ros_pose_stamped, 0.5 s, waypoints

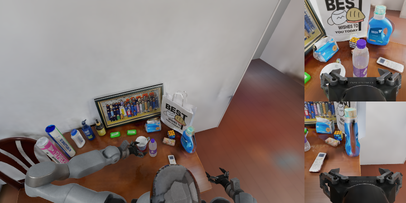R 305 -334 168, 78 24 -57, 28 -96 -2, 102. L 446 140 204, 49 -58 -65, -76 -65 0, 97. Camera -106 50 1297, 68 2 -73, 2 -100 -2
right_pose: {position: {x: 0.3048, y: -0.3338, z: 0.1676}, orientation: {x: -0.879, y: -0.119, z: -0.455, w: 0.075}}
right_gripper: {position: 0.1018}
left_pose: {position: {x: 0.4460, y: 0.1401, z: 0.2036}, orientation: {x: 0.823, y: -0.382, z: 0.382, w: 0.176}}
left_gripper: {position: 0.0973}

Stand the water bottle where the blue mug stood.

left_pose: {position: {x: 0.4897, y: 0.0761, z: 0.1418}, orientation: {x: 0.822, y: -0.382, z: 0.383, w: 0.179}}
left_gripper: {position: 0.0980}
